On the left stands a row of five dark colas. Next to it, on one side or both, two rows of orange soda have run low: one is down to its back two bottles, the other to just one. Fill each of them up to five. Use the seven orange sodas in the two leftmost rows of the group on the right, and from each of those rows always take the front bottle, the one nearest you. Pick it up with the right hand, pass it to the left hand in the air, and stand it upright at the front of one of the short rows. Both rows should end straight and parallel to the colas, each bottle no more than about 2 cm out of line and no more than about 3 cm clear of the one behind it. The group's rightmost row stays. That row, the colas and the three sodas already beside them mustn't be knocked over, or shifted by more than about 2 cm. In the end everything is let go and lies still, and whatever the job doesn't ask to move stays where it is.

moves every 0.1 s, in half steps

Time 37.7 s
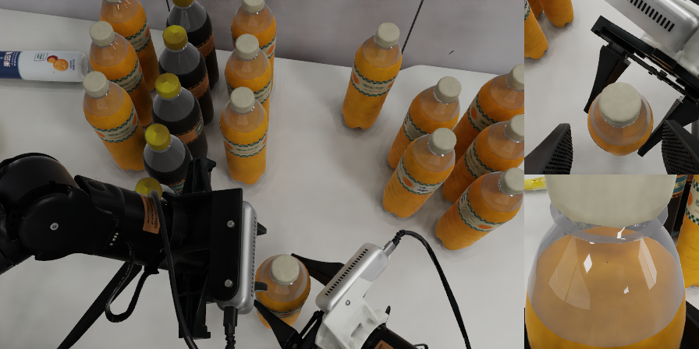C569 R501668281428537559563497578064 L495641282568573497499497400051

R497492505
R498494502
R498498502
hold
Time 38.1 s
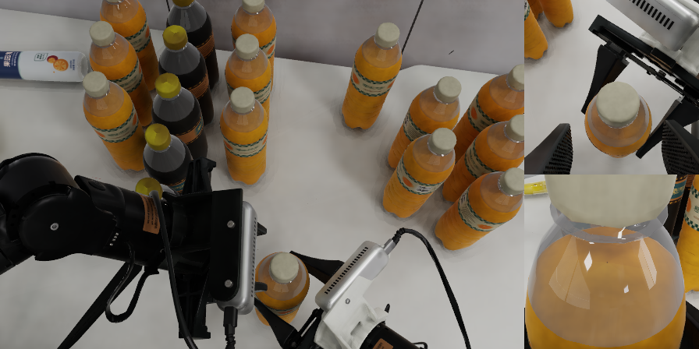C569 R501667282428536559563497578064 L495641282568573497498497400051

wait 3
L508508501
L518516499
L534532499
L547548501
L543550503496498503500
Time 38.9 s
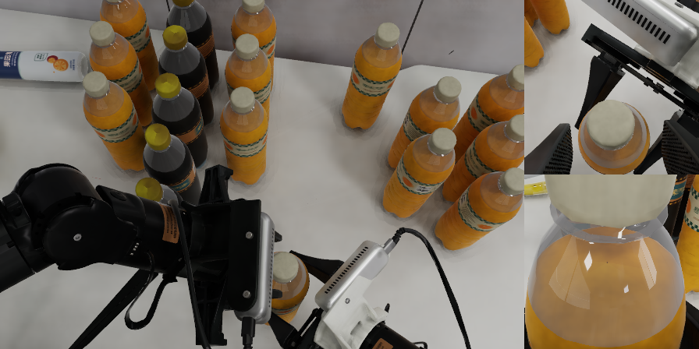C569 R501667282428536559563497578064 L500644281568573497497498400051

L533542505
L519528505496496503465
L511518504498496500465
L507514505498496500477
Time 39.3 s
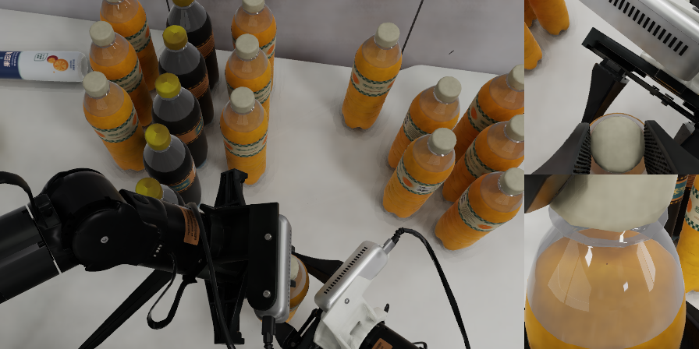C569 R500667282428536559563497578064 L503647281568573497498498400030

L504514501496498503487
L504514501496498503487
L506514501496498503487
R500498500500500500533 L506512501
R500498498500500500533 L504510499
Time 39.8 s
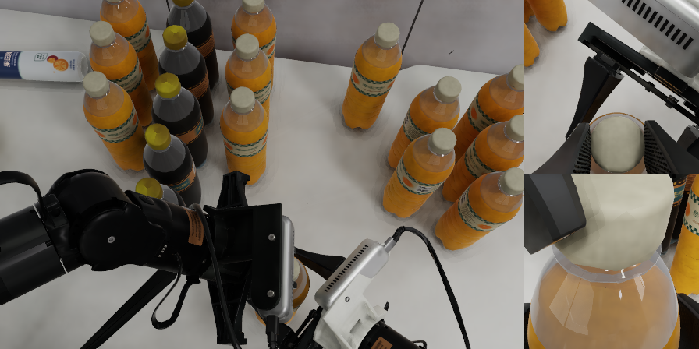C569 R500664283427533560563497578081 L503650281566575495498495400030

R502504498500500498524 L502504500
R510534488490500489505 L503476506505498493490
R512542486490500487500 L506460509508498489490
R510538486490500487500 L508462511508498489490
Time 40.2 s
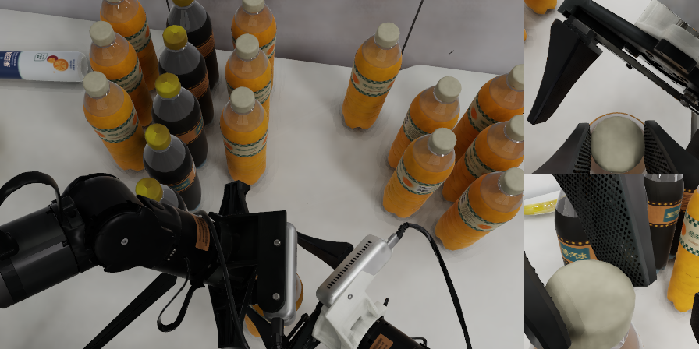C569 R500663283427531561563497577095 L503652280564576494498494400030

R508530489493498491500 L506468509507498491490
R518520483495500495500 L499480506505498493490
R527510478 L490492504
R538504470 L476500500500494500490
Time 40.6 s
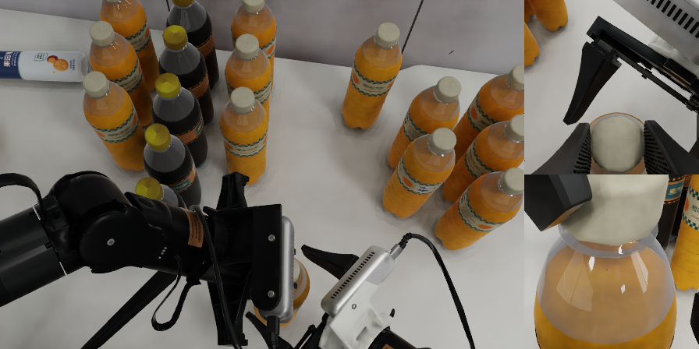C569 R503667280428536560563498577095 L503648281568573497499497400030

R541498467 L462506500498490502490
R535498478502502500500 L441510499498486502490
R527498492502506498500 L429510501498482502490
R527498514500516498500 L411508500500478502490
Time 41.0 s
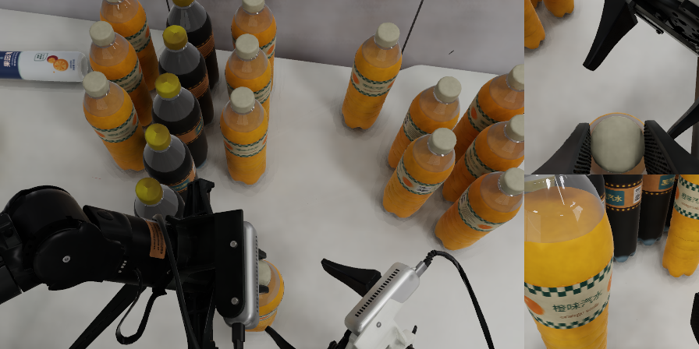C569 R508667277430536561565498576095 L494648280568573501506496400029

R533498529500526498500 L401508500500474502490
R543498542500538498484 L389508501500470502490
R548496549500544498484 L383508502498466502490
R553494554500548498490 L380508507499464504490
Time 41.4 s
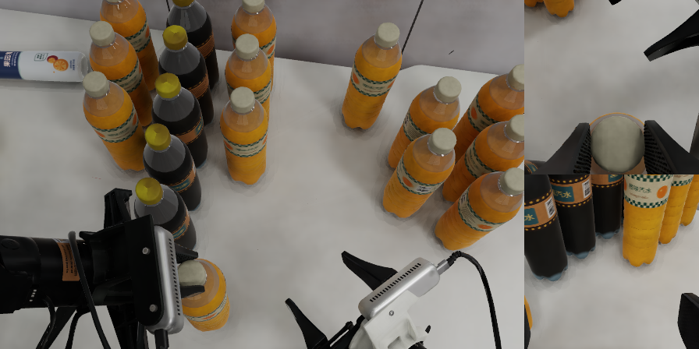C569 R514668282444538573579497562080 L476646279568572514522498403029

R555492556500548500500 L378510509497462505490
R556490558500550500500 L380512521497458507490
R556488560502554500500 L381512531497456505490
R556486560504558497500 L390516548497454505490
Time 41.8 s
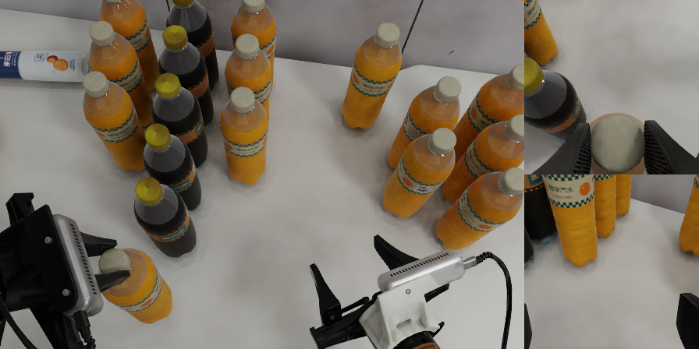C569 R523668290466540585592498538079 L456645283562573530546498411029

R560486559502564498500 L398518559497456505490
R562486557502564498500 L419522574496458503490
R561488553502566498500 L433526586496460501490
R558490547502564498500 L455532600496464501490
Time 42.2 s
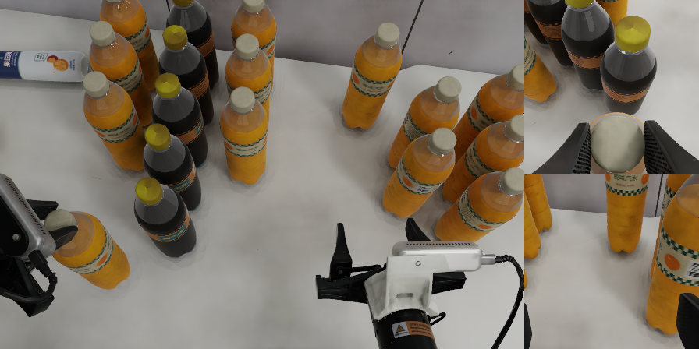C569 R532667299498541591600497504079 L442646295551573546566500425029

R558490544502564498500 L471536610496466499490
R553492538500560498500 L489534607496470499490
R548492535500558498500 L496528600496472499490
R541494530500550498500 L503520585498478500490
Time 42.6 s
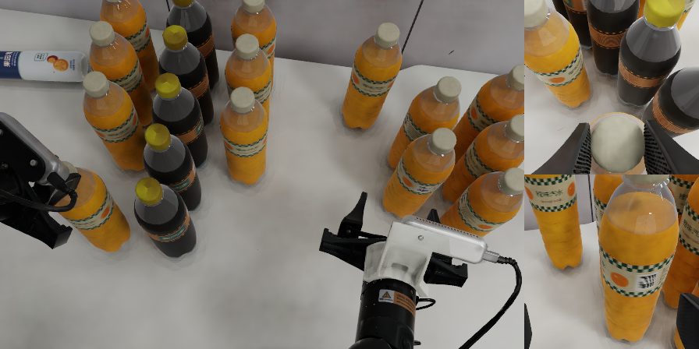C569 R539667305527542587596497472079 L440651311544573552577498437029

R538494524500542498500 L507520570498482500490
R529494518502530498500 L508518547498488500490
R520494513502520498500 L505516534498492500490
R511494508502512498500 L501514520
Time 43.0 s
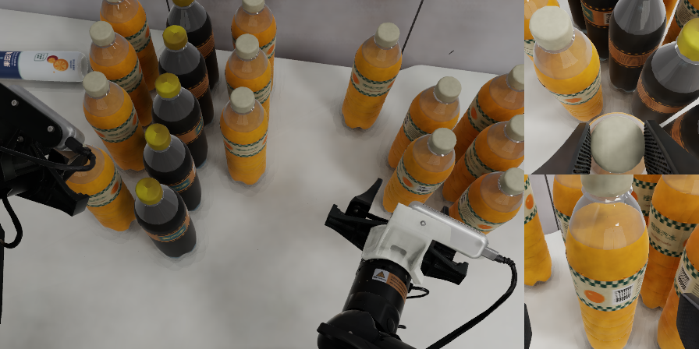C569 R542667307540542581590496457079 L441652317541573554581497442029

R507494507502506498500 L500512512
R505494505 L500510510
R505494505 L499510508
R505494505 L497510509
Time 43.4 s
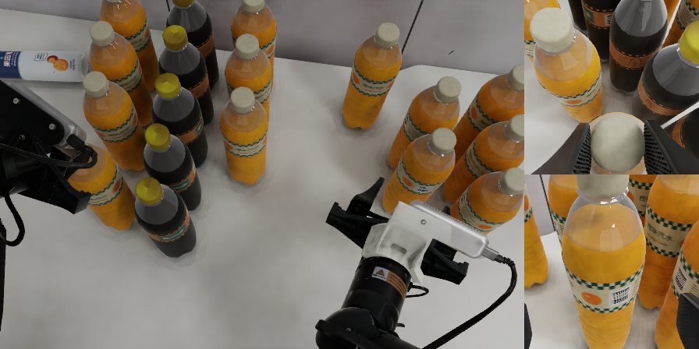C569 R543667307542542581590496456079 L441652318541573554581497442029

R503494506 L497510509
R501496504 L499508506
R500496502 L499504504
hold
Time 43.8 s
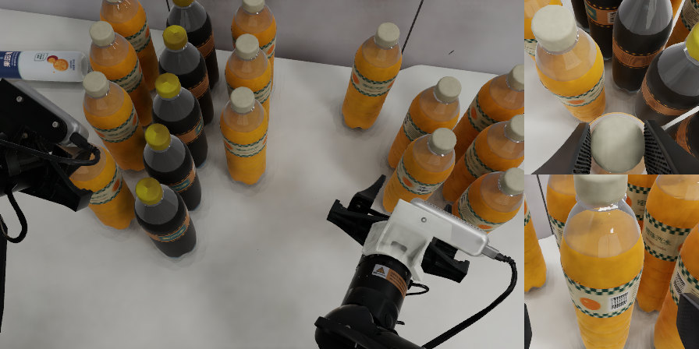C569 R543666308542541581589496455079 L441653319540574554582498442029

hold
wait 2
R506504509 L499504506
R511510518502500500500 L498510514
R521528541506500499500 L497516519502500500490
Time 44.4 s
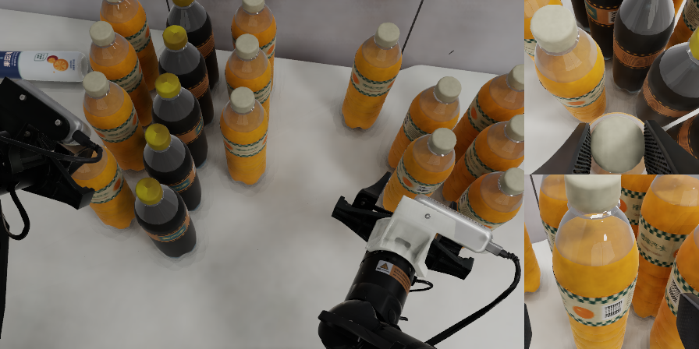C569 R546667309544540580589494454079 L441655320540574554581498442029

R526544561508498499500 L497518519
R527548569508496501500 L496516513504500497490
R525546567508496501500 L497518505
R514534550506496501500 L498516498
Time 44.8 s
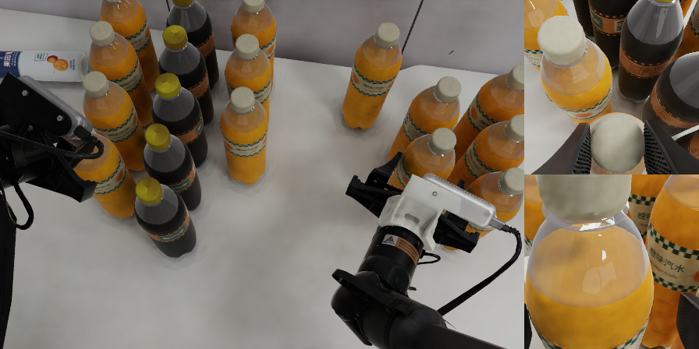C569 R551674319545536582588494454079 L441656323541572556581499442029

R508524535504496501500 L497514496
R501514518503496504471 L497514494498498500523
R495508509501498504471 L497514494496498501523
R496506503499498504483 L497516492496500501516
